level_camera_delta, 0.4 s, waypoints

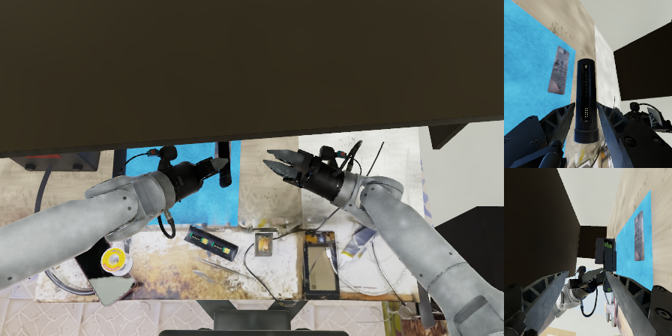R 38 703 309, -93 -12 36, -10 99 7, 57. L -67 742 306, 63 55 55, 65 -76 1, 34. Camera 837, 0 93 38, 100 0 0

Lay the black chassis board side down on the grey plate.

R500501498500500500501 L469527514494505562466
